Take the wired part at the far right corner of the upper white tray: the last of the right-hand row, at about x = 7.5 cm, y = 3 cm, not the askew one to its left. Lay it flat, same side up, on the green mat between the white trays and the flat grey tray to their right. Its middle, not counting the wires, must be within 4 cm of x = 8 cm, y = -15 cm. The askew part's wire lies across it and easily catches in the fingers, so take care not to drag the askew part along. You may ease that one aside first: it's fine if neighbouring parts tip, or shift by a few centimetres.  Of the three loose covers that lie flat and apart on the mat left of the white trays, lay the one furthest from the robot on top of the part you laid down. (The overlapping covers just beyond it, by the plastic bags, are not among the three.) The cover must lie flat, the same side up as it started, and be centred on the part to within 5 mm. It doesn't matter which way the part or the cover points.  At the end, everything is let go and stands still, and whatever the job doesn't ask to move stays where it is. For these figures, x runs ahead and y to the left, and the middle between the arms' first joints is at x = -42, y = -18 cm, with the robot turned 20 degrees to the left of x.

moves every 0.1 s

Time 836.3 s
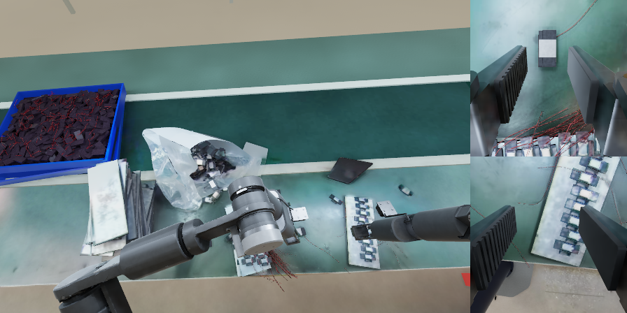C560 R571663284497598521599500514049e638614233 L531672289536593505514500401032e429617250

done
